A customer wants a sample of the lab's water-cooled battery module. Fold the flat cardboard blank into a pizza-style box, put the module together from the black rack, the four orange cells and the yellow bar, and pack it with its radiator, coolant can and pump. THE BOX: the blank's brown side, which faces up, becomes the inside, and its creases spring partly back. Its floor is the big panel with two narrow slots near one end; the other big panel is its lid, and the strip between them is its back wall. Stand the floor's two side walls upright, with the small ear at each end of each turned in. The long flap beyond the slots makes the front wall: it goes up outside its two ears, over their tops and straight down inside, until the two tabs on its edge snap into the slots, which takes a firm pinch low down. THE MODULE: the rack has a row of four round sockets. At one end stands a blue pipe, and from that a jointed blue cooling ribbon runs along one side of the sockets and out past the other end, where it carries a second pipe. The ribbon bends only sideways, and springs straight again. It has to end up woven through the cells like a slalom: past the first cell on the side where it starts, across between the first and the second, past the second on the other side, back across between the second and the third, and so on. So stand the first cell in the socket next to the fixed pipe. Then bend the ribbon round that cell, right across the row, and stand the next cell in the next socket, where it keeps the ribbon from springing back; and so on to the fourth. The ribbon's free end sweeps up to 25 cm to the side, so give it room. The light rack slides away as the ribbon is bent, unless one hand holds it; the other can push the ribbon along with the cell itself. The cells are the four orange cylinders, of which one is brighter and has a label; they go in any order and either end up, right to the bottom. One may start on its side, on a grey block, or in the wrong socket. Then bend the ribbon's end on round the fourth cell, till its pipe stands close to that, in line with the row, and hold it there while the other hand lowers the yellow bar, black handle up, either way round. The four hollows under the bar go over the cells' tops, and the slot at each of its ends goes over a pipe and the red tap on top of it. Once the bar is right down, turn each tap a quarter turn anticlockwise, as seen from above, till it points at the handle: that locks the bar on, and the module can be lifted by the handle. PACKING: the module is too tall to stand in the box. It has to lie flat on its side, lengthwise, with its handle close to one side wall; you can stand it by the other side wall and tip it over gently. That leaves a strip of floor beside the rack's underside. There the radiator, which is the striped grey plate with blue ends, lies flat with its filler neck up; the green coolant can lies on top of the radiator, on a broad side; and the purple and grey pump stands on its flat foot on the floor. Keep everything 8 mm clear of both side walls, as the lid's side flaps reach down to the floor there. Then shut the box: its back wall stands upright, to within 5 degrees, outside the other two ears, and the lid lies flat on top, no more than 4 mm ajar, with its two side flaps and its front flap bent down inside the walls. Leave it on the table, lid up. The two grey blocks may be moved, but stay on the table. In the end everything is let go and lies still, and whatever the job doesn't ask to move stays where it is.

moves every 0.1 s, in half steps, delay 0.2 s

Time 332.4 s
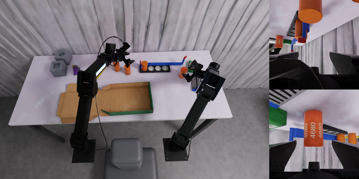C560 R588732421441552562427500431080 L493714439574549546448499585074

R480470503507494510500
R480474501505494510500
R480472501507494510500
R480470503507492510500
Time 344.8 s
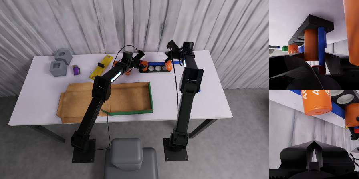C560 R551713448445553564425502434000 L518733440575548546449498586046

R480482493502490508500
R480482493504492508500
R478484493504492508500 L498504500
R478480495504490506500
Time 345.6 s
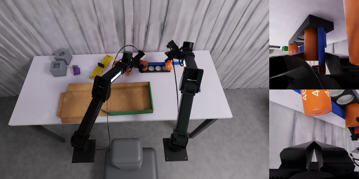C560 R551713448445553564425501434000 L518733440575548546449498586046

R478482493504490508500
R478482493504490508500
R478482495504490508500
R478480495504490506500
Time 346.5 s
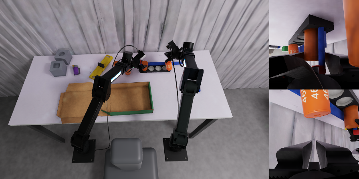C560 R551715446446555563425502434015 L518733440575547546449498586046

R513484455503488488538
R507486458503488490527
R498482472502490496513
R493486478502490496508
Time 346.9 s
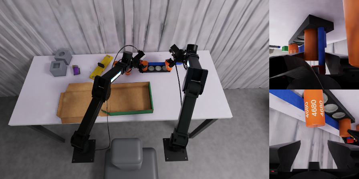C560 R559716437452563561427510432072 L518733440575547546449498586046

R491490479502490496507
R493492480502490498500
R489484487504490502500
R485482489506492502500
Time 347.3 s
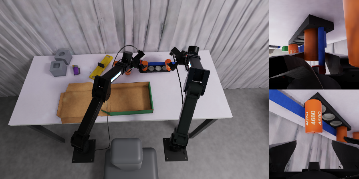C560 R561719433455567559429513431080 L518733440575547546449498586046

R483484489506492502500
R484486493506492502500
R486486493506490502500
R486486493504490502500
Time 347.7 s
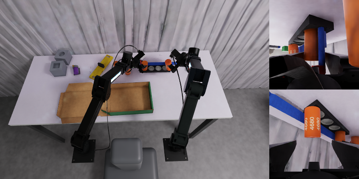C560 R562720431457569559429515431080 L518733440575547546449498586046

R484482495504492502500
R480480495504492506500
R478478497506492508500
R478474499506492508500
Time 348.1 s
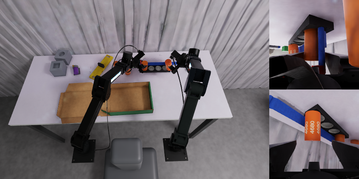C560 R563722430459570558430517430080 L518733440575547546449498586046

R478472501506492508500
R478472501506492508500
R478472501506492508500
R478472501506492508500
R478472501506492508500
R478472501506492508500
R482476501506492506500
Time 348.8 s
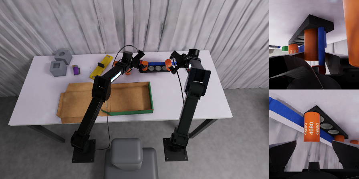C560 R563722430459570558430516430080 L518733440575547546449498586046

R488488499504496504500
R494494500
R494496500
R494496500
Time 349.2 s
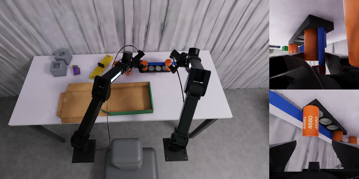C560 R561719430456568559432517429080 L518733440575547546449498586046

R494496500
R496498500
R496498500
R496498500
R496498500
R496498500
R496498500
hold
R496498500
R496498500
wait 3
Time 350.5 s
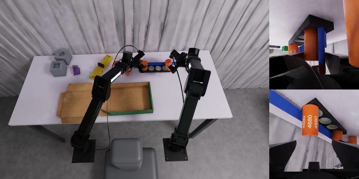C560 R560719430455567559432517429080 L518733440575547546449498586046

hold
R497522516498502498500 L498510496498500502490
R492544532498504496500 L496520494494498504490
R490558537496506496500 L494528492492498504490
R492558534494508496500 L493536490490498505490
R496538528498506496500 L493536490490498505490
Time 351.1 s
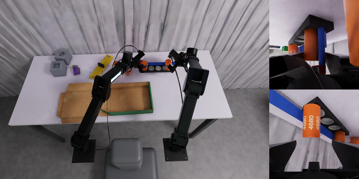C560 R558725434456568559431517429080 L518733440575547546449498586046

R497528522 L493534490490498505490
R499518514500504498460 L493534490490498505490
R504514506498504498460 L493534490490498505490
R506510502498502498460 L493534490490498505490
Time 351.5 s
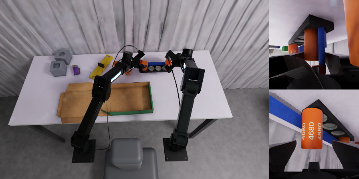C560 R556729438458569559430517430066 L518733440575547546449498586046

R506512500498502498460 L493534490490498505490
R504512500498502498460 L493534490490498505490
R506512500498502498460 L493534490490498505490
R506512500498502498460 L493534490490498505490
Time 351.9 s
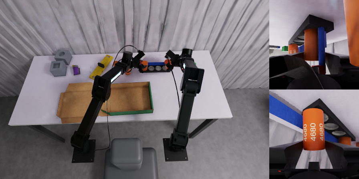C560 R557729439458568560430517431046 L518733440575547546449498586046

R504512500 L493534490490498505490
R504510500 L493536490490498505490
R506506500 L493536490490498505490
R504478500 L493534490490498505490
R504452498 L493534490490498505490
R493428510500500504490 L493534490490498505490
R483416521504498508490 L493534490490498505490
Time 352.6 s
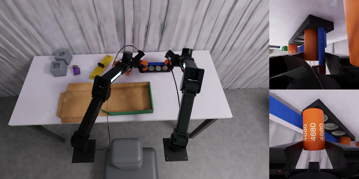C560 R557728438458570558430516431046 L518733440575547546448498586046

R479440515502498508490 L493534490490498505490
R463470522501498514490 L493534490490498505490
R450484537501498522490 L493534490490498505490
R441490544503496524490 L493534490490498505490
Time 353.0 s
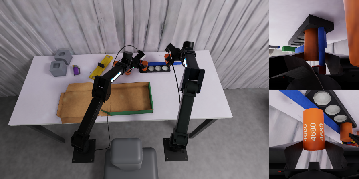C560 R553715442455567560429514431046 L518733440575547546448498586046

R456498529501496518490 L493534490490498505490
R468502524501498516490 L493536490490498505490
R474504526503500514490 L493534490490498505490
R474506526503500512490 L493534490490498505490
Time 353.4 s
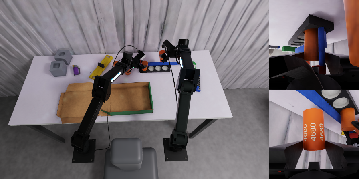C560 R545714448447561559429506430046 L518733440575547546448498586046

R473504522503498510490 L493536490490498505490
R479500519503498510490 L493534490490498505490
R485500515504498508490 L493534490490498505490
R489502513502498506490 L493534490490498505490
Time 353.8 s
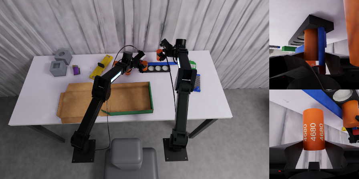C560 R540715452443557559429501430046 L518733440575547546448498586046

R489502513502498506490 L493534490490498505490
R485502511502498506490 L493534490490498505490
R485504511502498506490 L493534490490498505490
R491502509 L493534490490498505490
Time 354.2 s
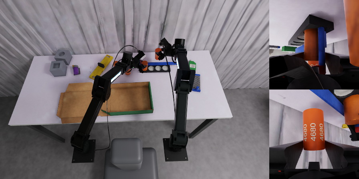C560 R538716454440554559429498430046 L518733440575547546448498586046

R496500506 L493536490490498505490
R500500504 L493534490490498505490
R500500504 L493534490490498505490
L493534490490498505490
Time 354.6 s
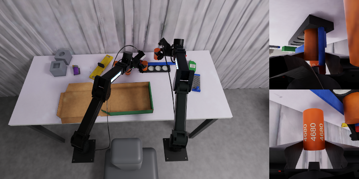C560 R537716455439553559429497429046 L518733440575547546448498586046

L493534490490498505490
L493534490490498505490
L493534490490498505490
L493534490490498505490
L493534490490498505490
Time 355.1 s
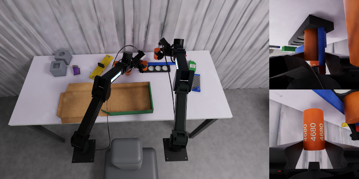C560 R537716455439552559429498429046 L518733440575547546448498586046

L493534490490498505490
L493534490490498505490
L493534490490498505490
R502524500504500504490 L493534490490498505490
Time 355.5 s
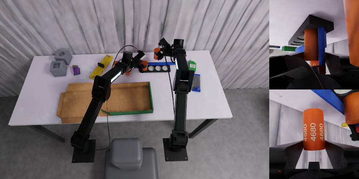C560 R537716455439552559430498429046 L518733440575547546448498586046

R502550500507500508490 L493534490490498505490
R499544486506500508490 L493534490490498505490
R493518478506496504490 L493536490490498505490
R482492467506492502490 L493534490490498505490
R474478462506490500490 L493534490490498505490
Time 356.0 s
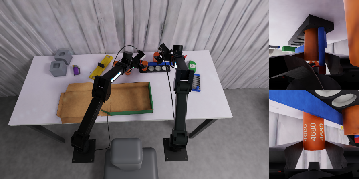C560 R536727452436549559430495429046 L518733440575547546448498586046

R466482466504490500490 L493536490490498505490
R460490467502490500490 L493534490490498505490
R464494468500490502490 L493534490490498505490
R470494468500490502490 L493534490490498505490
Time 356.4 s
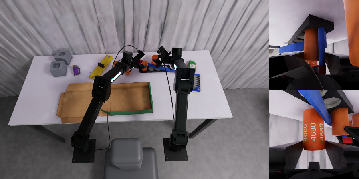C560 R532725445433548557434496425046 L518733440575547546448498586046

R472496466498490502490 L493534490490498505490
R470496464496490502490 L493536490490498505490
R470498464494490502490 L493534490490498505490
R470498464492490500490 L493534490492498506490
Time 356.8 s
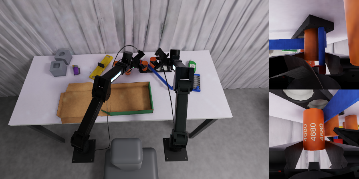C560 R529726441432548555436496424046 L518733440575547546448498586046

R468502464490490501490 L493536490492498506490
R468506466490490501490 L493534492492498506490
R472512470490490503490 L493534492490498505490
R474514474490492503490 L493534492490498505490
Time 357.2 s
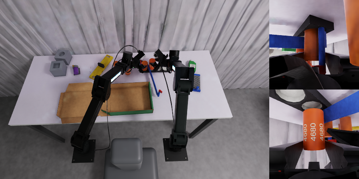C560 R527726438432551553437496423046 L517733440575547546448498586046

R475516476490492503490 L493534492492498506490
R475520478490494503490 L494534492492498506490
R477522481490494503490 L493534492492498506490
R477526481490494503490 L493534492492498506490
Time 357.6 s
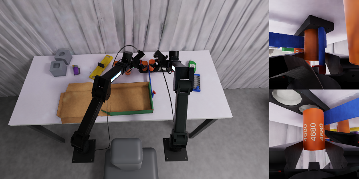C560 R527727437432552552437495422046 L517733440575548546448499586046

R479520487492494502490 L493534492492498506490
R478512495494494502490 L494534492492498506490
R478510501496494502490 L494534492492498506490
R480510505 L493534492492498506490
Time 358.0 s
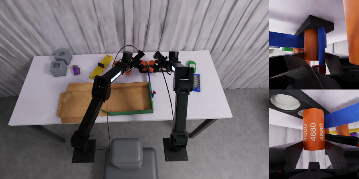C560 R527729436432553550437493422046 L517733440575548546448499586046

R480508507 L494534492492498506490
R482506507498496500490 L494534492492498506490
R480506505 L494534492492498506490
R480502507500496500490 L493534492492498506490
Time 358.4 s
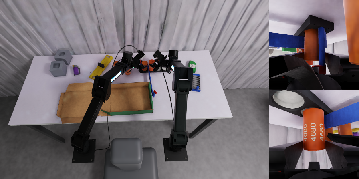C560 R527729439432553550438493422046 L517733440575548546448499586046

R480504503 L493534492492498504490
R482504501 L494534492492498504490
R486508493 L494534492492500506490
R489514487502498500490 L495534490492500506490
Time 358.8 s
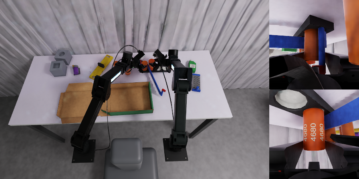C560 R527730441432553550438493422046 L517733440575548546448499586046

R493518484 L495534490492500506490
R495518482 L495534490492498504490
R495514482 L495534490492498504490
R495518480494498502490 L495534490492500506490
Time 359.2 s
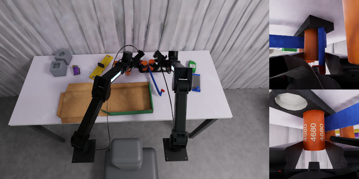C560 R527731440431551552438495422046 L517734440575548546448499586046

R497522478494500502490 L495534490492500506490
R499522478492500502490 L495534490492498506490
R499526480490500503490 L495534490492498506490
R501532480490500503490 L495534490492498506490
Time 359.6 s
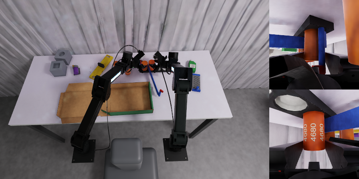C560 R527731440431549553438498422046 L517734440575548546448499586046

R501534480490500503490 L495534490492500506490
R499532480488500503490 L495534490492500506490
R499530482486500501490 L495534490492500506490
R499530482486500501490 L495534490492498506490
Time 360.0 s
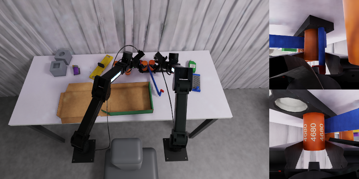C560 R527732439430547554438498421046 L517734440575548546448499586046

R497530482486500501490 L495534490492498504490
R499530482486500499490 L495534490492500506490
R497528482486500499490 L495534490492500506490
R497528482486500499490 L495534490492500506490
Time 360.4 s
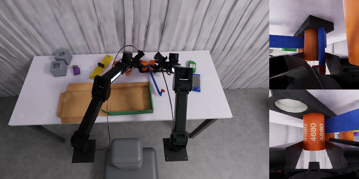C560 R527732439430547553439498421046 L517734440575548546448499585046

R497528482486502499490 L495534490492500506490
R497528482486502499490 L495534490492500506490
R499528482488502499490 L495534490492500504490
R499528482486500499490 L495534490492500504490
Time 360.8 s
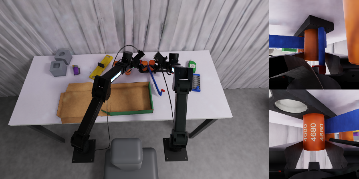C560 R527732439430547553439498421046 L517734440575548546448499586046

R497528482486500499490 L495534490492500504490
R497526482486500499490 L495534490492500506490
R497526482486502501490 L495534490492500506490
R499526482486502501490 L495534490492498506490
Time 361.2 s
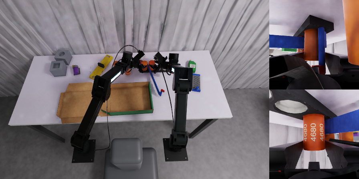C560 R527732439430547553439498421046 L517734440575548546448499586046

R497526482488500499490 L495534490492498504490
R497526482488500499490 L495534490492498504490
R497526482486500499490 L495534490492500506490
R497526482486500499490 L495534490492500506490
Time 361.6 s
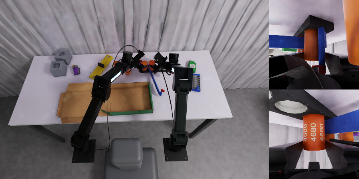C560 R527732439430547553438497421046 L517733440575548546448499585046

R497526482486500499490 L495534490492500506490
R497526482488500499490 L495534490492500506490
R497526482488502499490 L495534490492500506490
R497526482488500499490 L495534490492500506490
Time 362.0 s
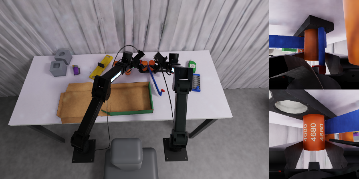C560 R527732439430547553439497421046 L517734440575548546448499586046

R497524482486500499490 L495534490492500506490
R497524482486500501490 L495534490492500504490
R497524482486500501490 L495534490492500504490
R497524482488500501490 L495534490492500504490
